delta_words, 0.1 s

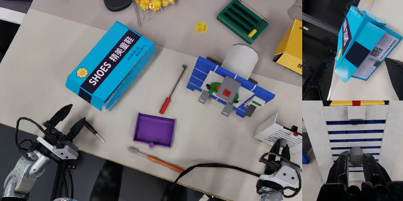R 362 734 82, 42 16 89, 90 -1 -43, 18. L -209 719 167, 58 11 81, 32 88 -35, 64. Camera 807, 0 96 28, 100 0 0

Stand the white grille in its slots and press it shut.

R left 3 up 3 away 2 tipaway 0 close 18 L right 0 tipaway 0 open 1
